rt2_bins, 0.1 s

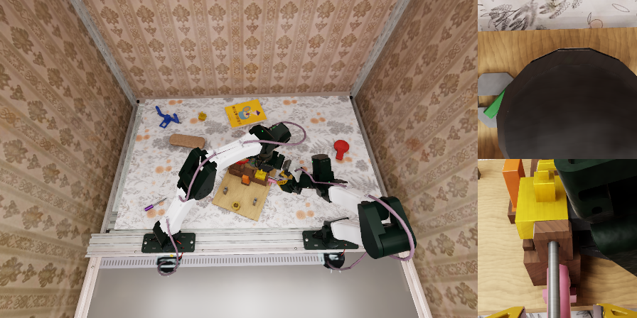R 227 -135 79, 32 81 -49, 92 -39 -5, 33. L 311 -78 88, 24 -10 -97, -39 -92 -1, 92. Camera -169 16 958, 49 2 -87, -1 -100 -3

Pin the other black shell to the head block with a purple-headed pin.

0 128 128 128 127 128 129 165 128 128 128 128 128 128 0
